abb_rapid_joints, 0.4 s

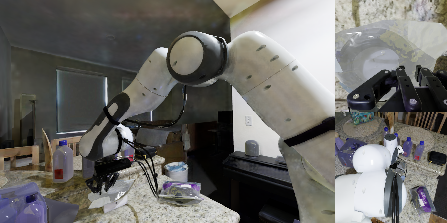R joints 30 35 -14 -102 9 143 13, 666 194 64, 13 0 -99, 1 100 0, 21. Camera 41 400 417, 72 -70 1, -70 -72 -2
MoveAbsJ [29.6,34.7,-14.2,-101.8,9.3,143.2,13.0], vmax, fine, tool0;
g_MoveTo 20.6;

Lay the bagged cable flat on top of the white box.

MoveAbsJ [29.6,34.8,-14.2,-101.7,9.3,143.2,12.6], vmax, fine, tool0;
g_MoveTo 5.3;
